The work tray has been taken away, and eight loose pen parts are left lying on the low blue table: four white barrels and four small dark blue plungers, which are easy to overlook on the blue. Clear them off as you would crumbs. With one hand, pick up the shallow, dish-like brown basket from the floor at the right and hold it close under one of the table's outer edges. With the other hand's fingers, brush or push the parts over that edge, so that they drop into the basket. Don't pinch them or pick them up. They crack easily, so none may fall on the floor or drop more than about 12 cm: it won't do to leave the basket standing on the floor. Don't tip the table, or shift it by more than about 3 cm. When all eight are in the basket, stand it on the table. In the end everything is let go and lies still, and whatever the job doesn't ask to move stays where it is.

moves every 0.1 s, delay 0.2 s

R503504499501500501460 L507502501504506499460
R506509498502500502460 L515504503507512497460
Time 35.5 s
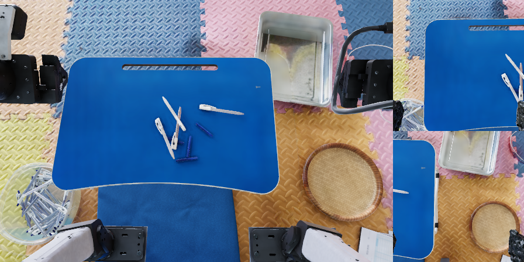C572 R569606307503588548600497499094 L431604307503586551600498497094

R516522493503501505467 L533512497514526494460
R524529488505502507487 L548513491522538491460
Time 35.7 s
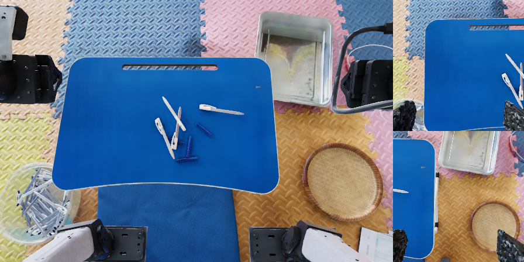C572 R570607306503588547600498499065 L432606308504586550600498495064

R535540479506505507493 L558522479526545488460
R540548475506505507500 L563526474528549486475
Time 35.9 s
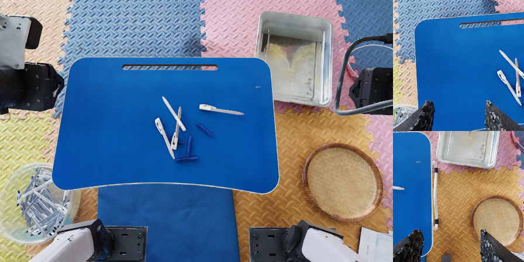C572 R573613304501590544600501495046 L436611306512585551599495485034

R545555472504507507500 L564532471527550486493
R549557472503507507500 L563535470527549486500
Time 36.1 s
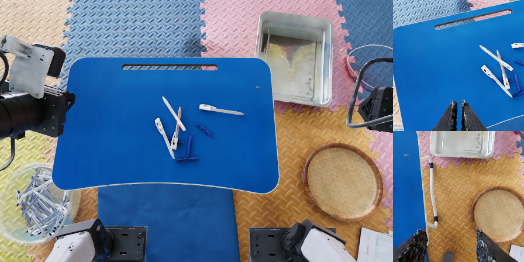C572 R581622299500590543599506487043 L443618301528579554593491465003

R551558472502508506500 L561535471527547486500
R554562472501509506500 L559535471528546486500
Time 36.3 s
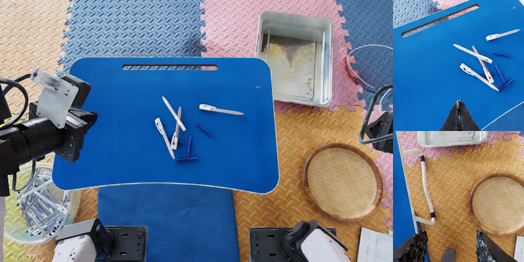C572 R589633291499591541597511477042 L452627296545572552583489445000

R554566471500510507500 L558533474530545486500
R554567469499512507500 L558533475531545485500
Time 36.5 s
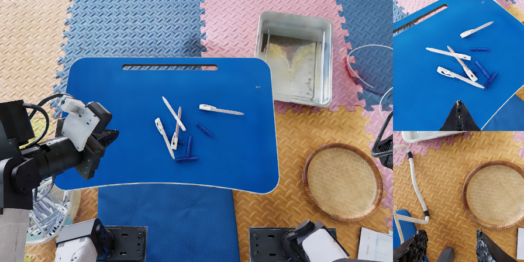C572 R598644285498592539594515468042 L460636290560565547569489428000

R553566468499513507500 L555532479530541485500
R552567467499513508500 L552531482530538485500
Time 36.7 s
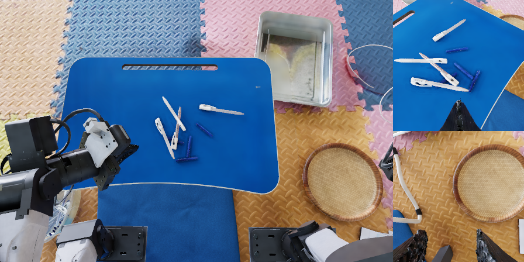C572 R607656278496593536589520459042 L468646286573557538551492414000

R549568465498514510500 L540532489524529488500
R547568464497515511500 L529535494519520490500
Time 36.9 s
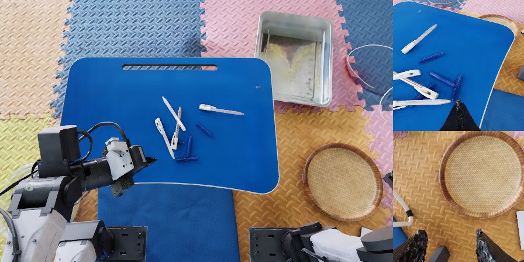C572 R615667272494594534583524450042 L476654281583550527532499405000

R549564465496515511500 L515531491506511493500
R551562464496515510500 L508528483495506496500
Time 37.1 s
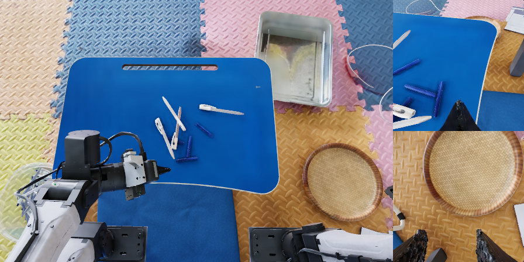C572 R622681265488594532575530441042 L482663278588545517518503402000

R546565471496514508500 L505511487496504496500
R539569477496514507500 L505502490498504496500
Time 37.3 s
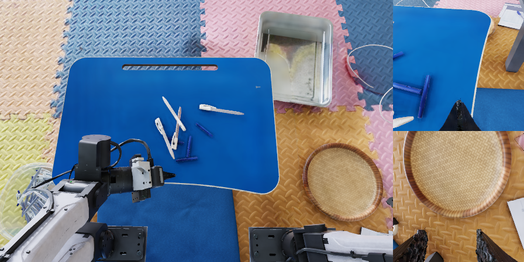C572 R630692259485594532568533435042 L484671276589545513514501401000

R523567492497511505500 L504496494500504496500
R514565501499508503500 L504496493499504496500
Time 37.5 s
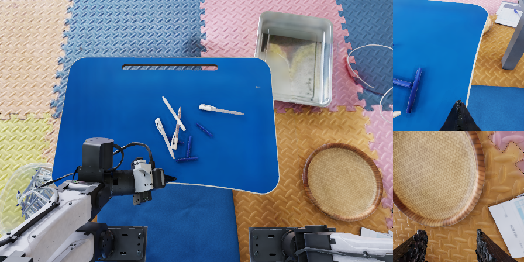C572 R638703254484594531562534429042 L484673275589545511513499401000

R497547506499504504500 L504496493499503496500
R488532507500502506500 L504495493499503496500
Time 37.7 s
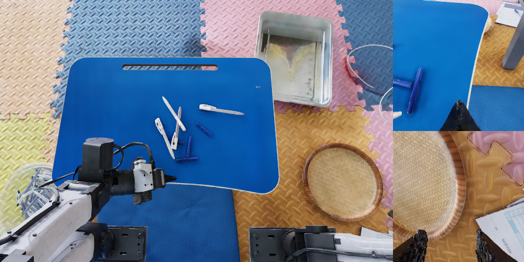C572 R641715253483594531557535426042 L484674275589545511513499401000

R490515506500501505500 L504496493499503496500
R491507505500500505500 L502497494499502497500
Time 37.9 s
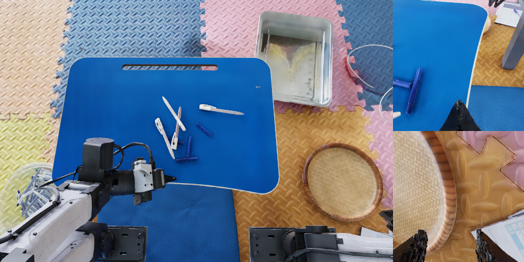C572 R641723253482593531555535424042 L484673275589544511513499401000

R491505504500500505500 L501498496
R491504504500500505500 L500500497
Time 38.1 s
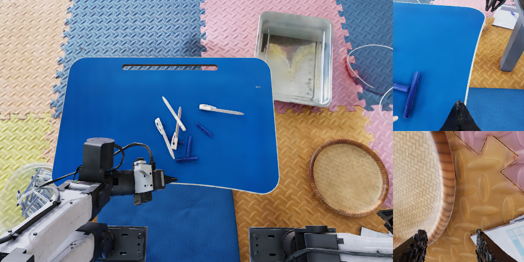C572 R641724253482594531555535424042 L485673274590543510511499401000

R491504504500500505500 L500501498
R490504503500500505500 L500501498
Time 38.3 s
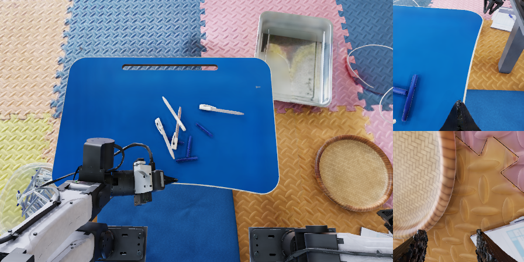C572 R641724253482594531555535424042 L485672274590542509510499401000

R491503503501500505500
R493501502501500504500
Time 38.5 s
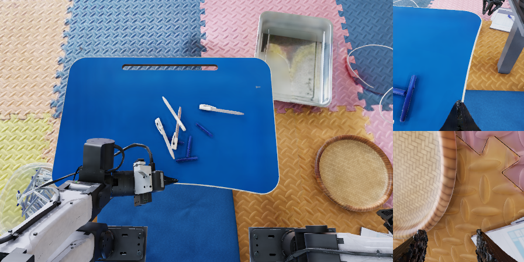C572 R640725254482593530555535424042 L485672273591541509510498401000

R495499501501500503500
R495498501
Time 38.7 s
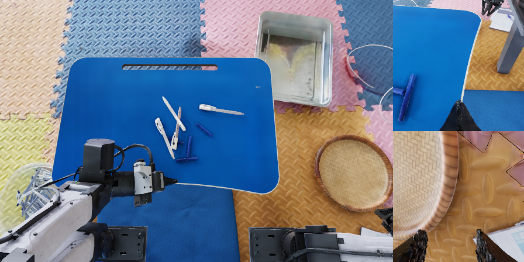C572 R640726254481593530555536424042 L485672273591541509510498401000

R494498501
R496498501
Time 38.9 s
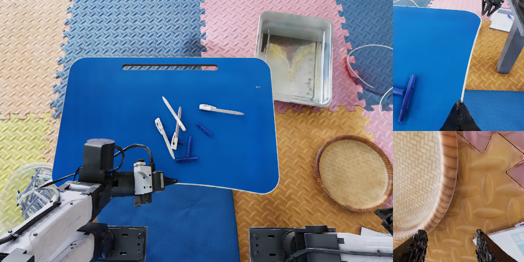C572 R640726254480593530554536424042 L485672273591541509510499401000

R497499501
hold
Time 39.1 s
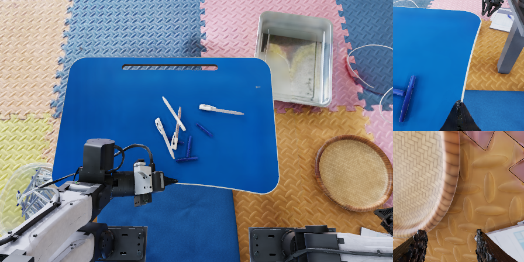C572 R639726254479593530554537424042 L485672273591541509510499401000

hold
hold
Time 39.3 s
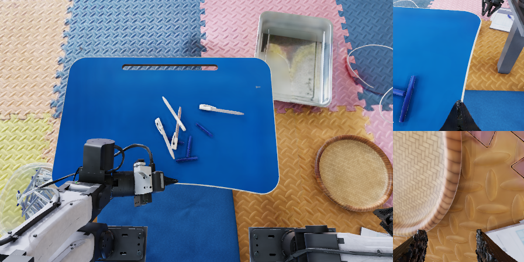C572 R638726254478593530554537424042 L485672273591541509510499401000

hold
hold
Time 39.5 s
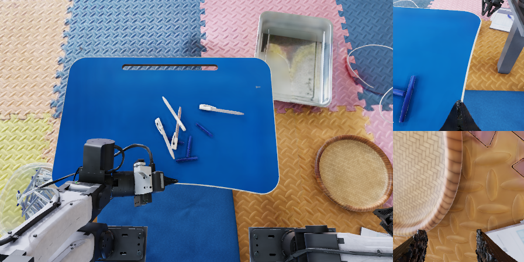C572 R638726254478593531554538424042 L485672273591541509510499401000

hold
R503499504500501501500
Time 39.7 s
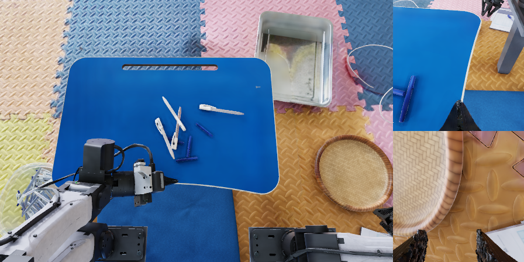C572 R638726254478593531553538424042 L485672273591541509510499401000

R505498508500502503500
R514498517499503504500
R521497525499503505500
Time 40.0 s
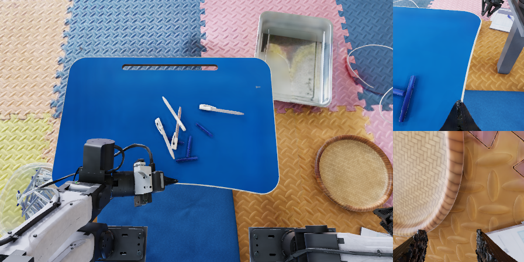C572 R639725255478592531553538424042 L485672273591541509510499401000

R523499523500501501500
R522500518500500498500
